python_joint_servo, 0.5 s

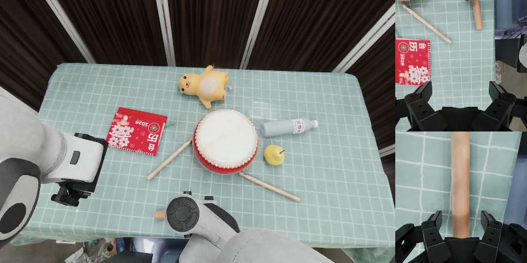R joints 20 12 20 -158 -23 168 99, 264 20 29, 1 -1 -100, -99 -15 0, 60. L joints -1 -41 1 -154 1 113 46, 326 251 317, 0 1 -100, -100 3 0, 85. Camera 262 -3 827, 36 3 -93, 11 -99 1
right.servo_j([0.352, 0.210, 0.356, -2.759, -0.407, 2.935, 1.736])
right.gripper.move(0.060)
left.servo_j([-0.014, -0.724, 0.009, -2.689, 0.017, 1.964, 0.802])
left.gripper.move(0.085)

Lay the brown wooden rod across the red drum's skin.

right.servo_j([0.351, 0.227, 0.352, -2.750, -0.406, 2.946, 1.732])
right.gripper.move(0.000)
